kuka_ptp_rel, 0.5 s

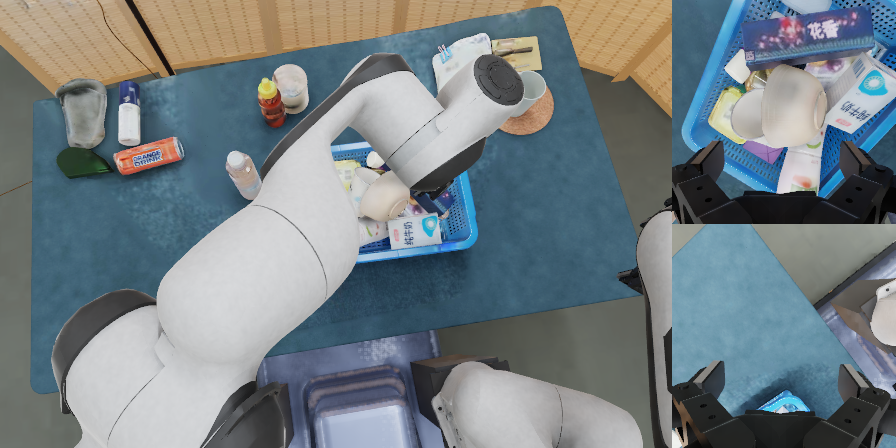R joints -24 -53 -13 -150 -10 98 55, 213 -441 370, 1 0 -100, -76 65 -1, 85. L joints -11 15 -38 -107 21 112 -42, 435 -146 258, 7 19 -98, -87 -48 -15, 85. Camera 152 25 1044, 25 -4 -97, -16 -99 0

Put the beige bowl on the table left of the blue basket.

R: PTP_REL {A1 -0.06, A2 0.00, A3 0.06, A4 0.00, A5 0.00, A6 -0.01, A7 0.00}
L: PTP_REL {A1 -0.07, A2 0.09, A3 0.09, A4 -0.41, A5 0.10, A6 0.47, A7 -0.21}
